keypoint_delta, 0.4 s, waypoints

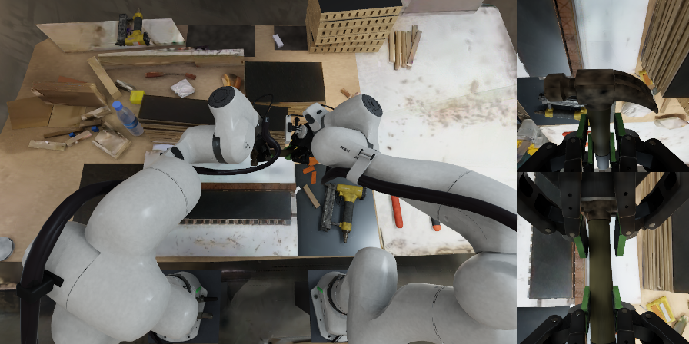R 111 897 395, -50 86 0, 0 0 100, 27. L 48 886 396, 38 93 0, 0 0 100, 35. Camera 1137, 1 94 34, 100 -1 0

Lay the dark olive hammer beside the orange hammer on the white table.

R500496501500500526500500472 L487477500501499521500499477
